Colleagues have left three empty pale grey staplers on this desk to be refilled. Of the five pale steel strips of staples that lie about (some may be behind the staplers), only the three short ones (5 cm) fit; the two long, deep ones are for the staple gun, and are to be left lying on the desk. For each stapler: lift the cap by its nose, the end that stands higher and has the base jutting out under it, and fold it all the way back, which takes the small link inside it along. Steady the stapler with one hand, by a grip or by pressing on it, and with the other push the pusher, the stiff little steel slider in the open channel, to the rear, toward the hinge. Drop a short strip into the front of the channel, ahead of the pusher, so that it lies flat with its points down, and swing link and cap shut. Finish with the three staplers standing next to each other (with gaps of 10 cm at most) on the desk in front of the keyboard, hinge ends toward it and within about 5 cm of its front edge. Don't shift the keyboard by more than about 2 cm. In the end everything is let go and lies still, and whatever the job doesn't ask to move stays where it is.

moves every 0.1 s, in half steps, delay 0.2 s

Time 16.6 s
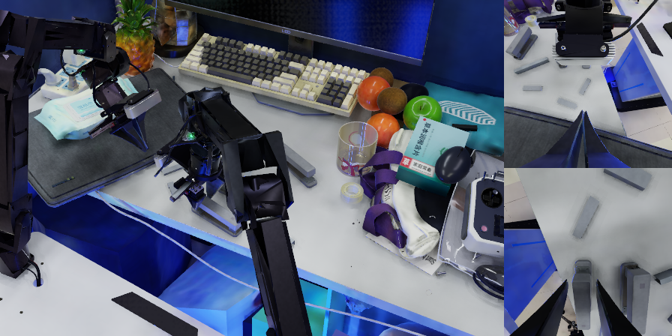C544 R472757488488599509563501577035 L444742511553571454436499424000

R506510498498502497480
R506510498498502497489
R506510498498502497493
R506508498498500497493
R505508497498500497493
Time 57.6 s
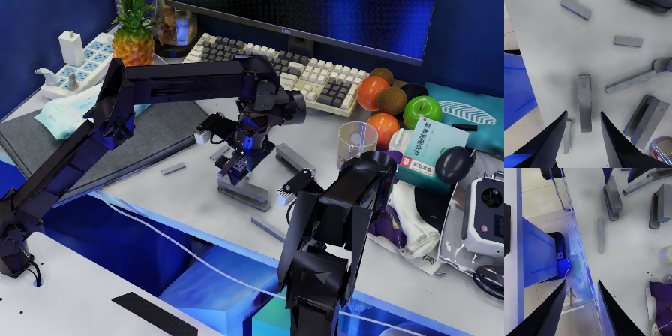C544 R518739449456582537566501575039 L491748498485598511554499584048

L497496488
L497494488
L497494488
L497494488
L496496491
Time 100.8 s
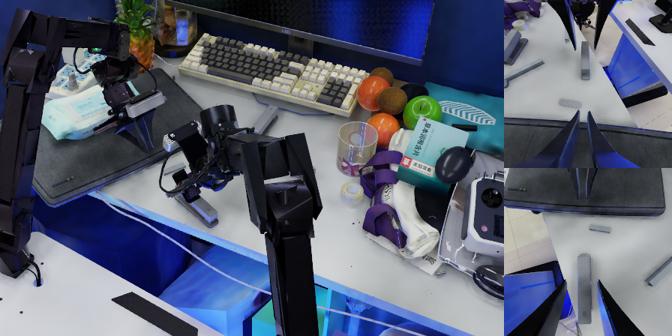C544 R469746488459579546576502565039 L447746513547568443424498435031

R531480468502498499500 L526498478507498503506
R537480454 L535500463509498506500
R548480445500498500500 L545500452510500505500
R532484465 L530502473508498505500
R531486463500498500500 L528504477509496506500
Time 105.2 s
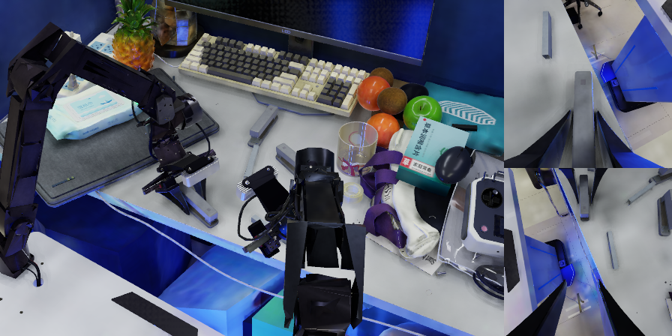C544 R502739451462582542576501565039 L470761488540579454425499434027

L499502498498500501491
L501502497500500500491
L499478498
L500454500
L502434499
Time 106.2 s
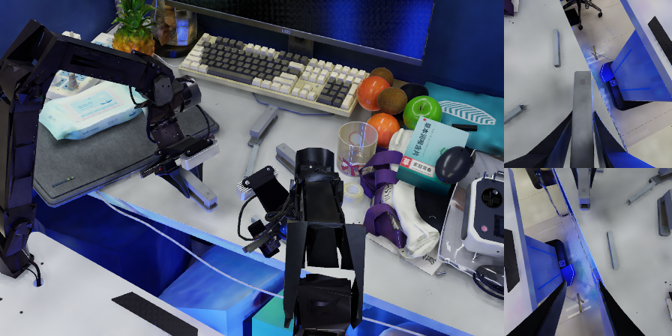C544 R502739451462582542576501565039 L469750488539580454425498434027

L503492498
L505492497
L505492497
L503492498
L503494498
L503496498
hold
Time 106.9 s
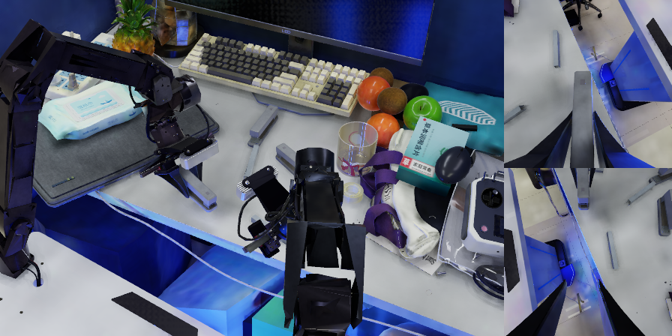C544 R502739451462582542576501565039 L469749488539580454425499434027

hold
hold
L507488522500484500490
L514478543500468500490
L519480559500456500490
L520488563500454500490
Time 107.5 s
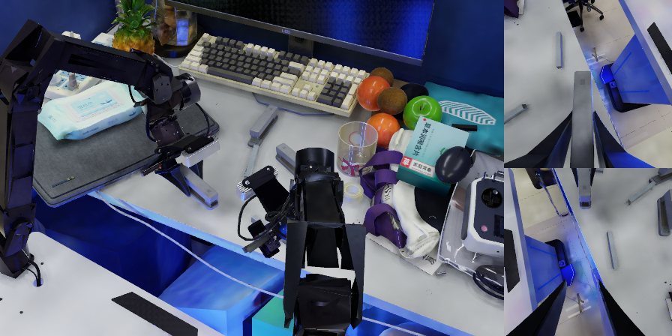C544 R502739451462582542576501565039 L471747491543579457431498428027

L519494559500454500490
L515498557503452501490
L515502560504452502490
L515504564504452502490
L516504568504450502490
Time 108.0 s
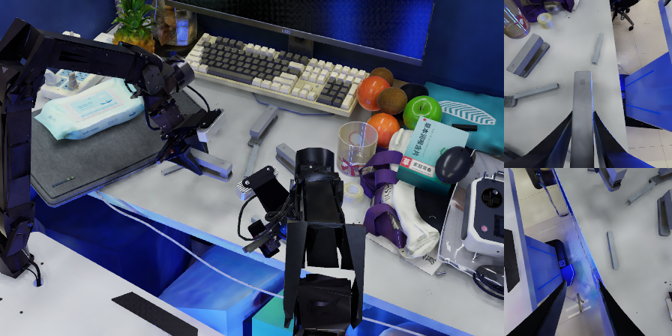C544 R502739451462582542576501565039 L475745502556578473461497408027

L516504568504450502490
L516502568506450501490
L514502570506450501490
L514504570506450501490
L515506571504450502490
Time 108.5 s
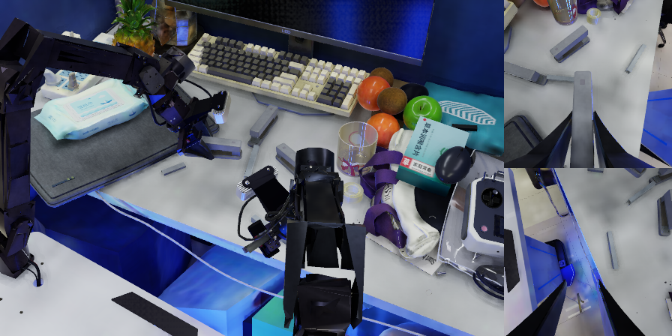C544 R502739451462582542576501565039 L479745515561579495496497400027

L517502575506450501490
L519498573507450500490
L516498573507450500490
L516498573507448500490
L516498576508448502490
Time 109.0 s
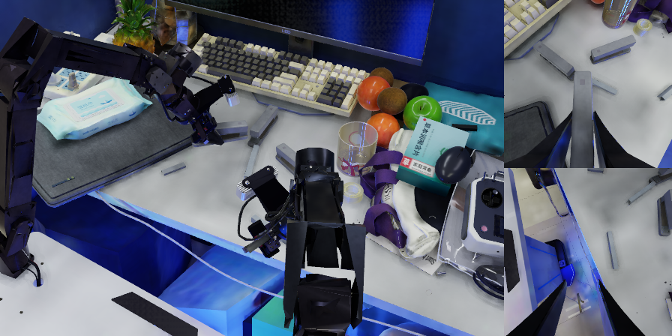C544 R502739451462582542576501565039 L482746528558580516532496405027

L514496577508448502490
L512496573508448502490
L511496572507448500490
L508500567508448502490
L505504563508446502490
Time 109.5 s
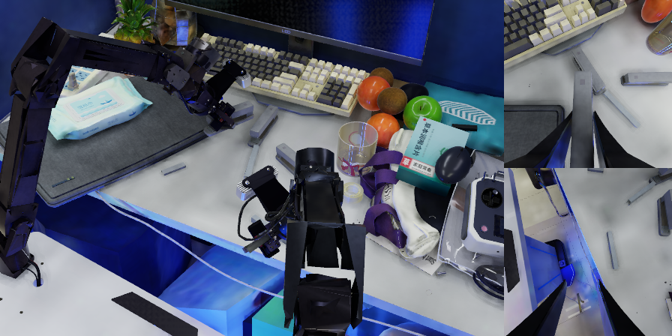C544 R502739451462582542576501565039 L487747541547581535563497423027

L506520568508448502490
L506532575508448502490
L500524559507462503490
L494524547509470503490
L498528544511472502490
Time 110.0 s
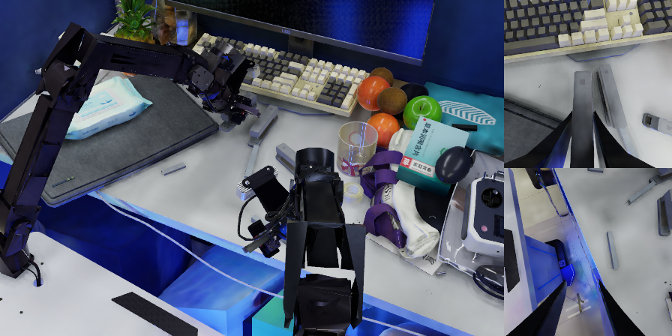C544 R502739451462582542576501565039 L490753552532582547585497447027

L496528538511478502490
L494518528511486502490
L496506524512490500490
L496508524513492501490
L493506522511492502490
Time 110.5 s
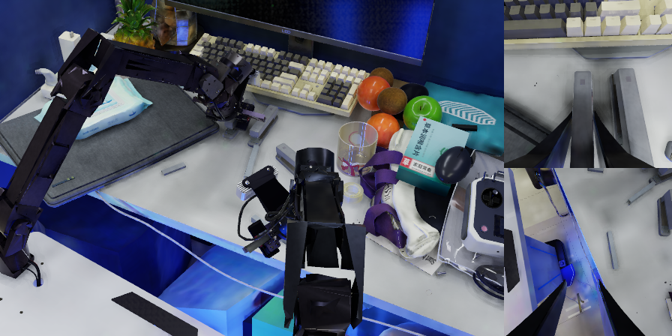C544 R502739451462582542576501565039 L491760555527582550589497455027

L490502518509492503490
L489502517509494503514
L490502514508494505509
L490502514508494505505
L490502514508494505500
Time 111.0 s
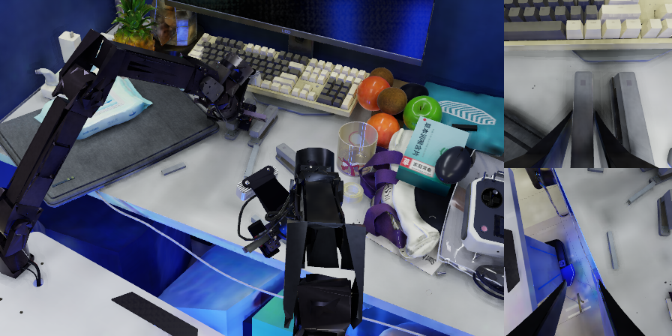C544 R502739451462582542576501565039 L491761556528581551590497456037

L493502512507496503500
L494502506
L497502502
L495502503
L497480502
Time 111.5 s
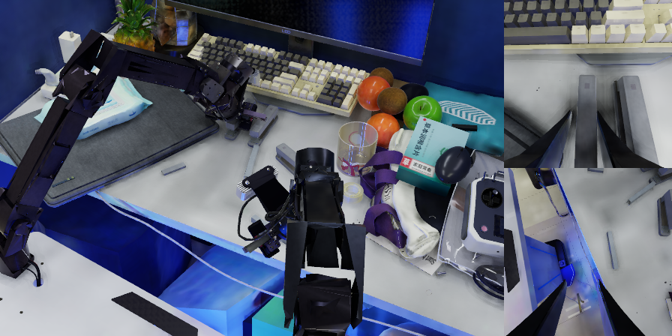C544 R502739451462582542576501565039 L490760557526580554591499458036

L497460502
L498442501
L498428501
L505428490502498499500
L512430478
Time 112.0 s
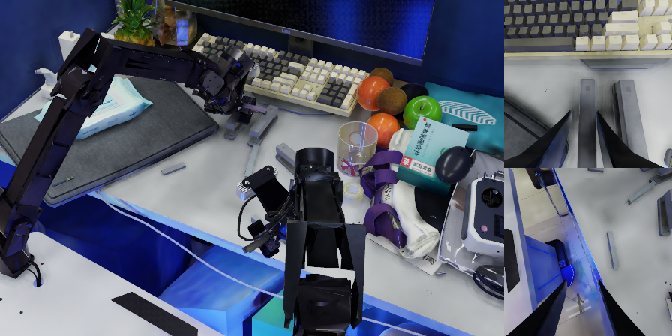C544 R502739451462582542576501565039 L490753558525580555591500458036

L527456456500494500500
L537480440501490497500
L540496433501490497500
L540498436501488497500
L536500438501486497500
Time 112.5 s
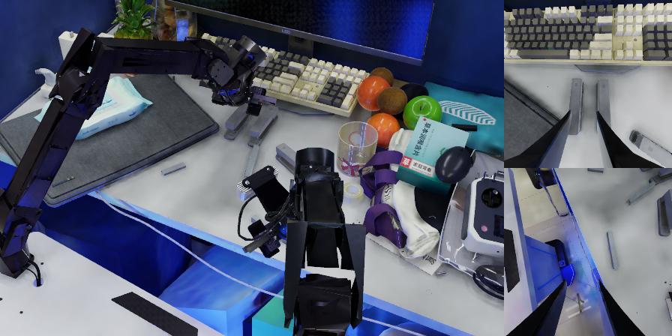C544 R502739451462582542576501565039 L497745548523579557593501462036

L536502441500486500500
L536502441500488500540
L536502438502488499540
L535502439502486499538
L535502439502486499519
